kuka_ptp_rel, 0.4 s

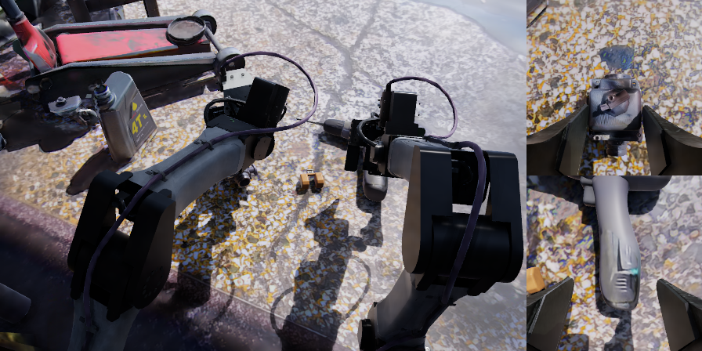R joints -24 89 48 -3 4 3, 351 -399 81, 62 -35 -70, -49 -87 1, 87. L joints -46 131 110 -23 -39 -30, 471 -124 125, 85 3 -53, 3 -100 -2, 56. Camera -123 7 750, 60 -20 -77, -31 -95 0

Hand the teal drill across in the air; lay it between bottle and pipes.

R: PTP_REL {A1 0.03, A2 -0.20, A3 -0.25, A4 0.49, A5 0.04, A6 -0.01}
R: GRIP(87.0)
L: PTP_REL {A1 -0.02, A2 -0.04, A3 0.07, A4 -0.08, A5 -0.03, A6 -0.03}
L: GRIP(14.5)
